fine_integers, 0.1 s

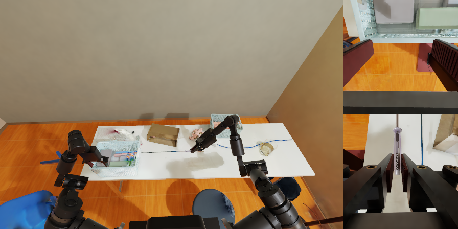R 483 -166 169, -5 52 -85, 100 3 -4, 11. L 374 465 208, 1 1 -100, -1 -100 -1, 86. Camera -77 13 1198, 67 -3 -75, -4 -100 0
48325,-16643,16941,-18742,-19168,-4913,1091,37392,46468,20834,-31338,137,-206,8560

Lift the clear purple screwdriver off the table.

46568,-11602,21236,-18181,-19943,-5027,0,37507,46271,20924,-31325,132,-201,8560
